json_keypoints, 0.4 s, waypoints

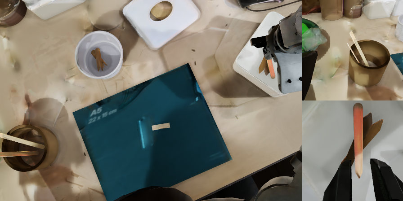R 230 -294 48, 2 1 -100, 26 97 2, 16. L 156 293 182, 92 -31 -25, -31 -95 3, 82. Camera 139 -50 856, 13 2 -99, -41 -91 -7
{"right": {"points": [227.2, -295.3, 168.1, 225.0, -311.5, 47.8, 234.4, -276.7, 48.4]}, "left": {"points": [45.8, 329.6, 212.0, 140.5, 244.4, 184.2, 171.8, 341.1, 180.6]}}

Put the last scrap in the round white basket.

{"right": {"points": [223.9, -296.0, 229.8, 217.7, -317.3, 110.0, 228.6, -275.8, 109.7]}, "left": {"points": [45.9, 329.7, 211.9, 140.3, 244.3, 184.2, 171.9, 341.0, 180.7]}}
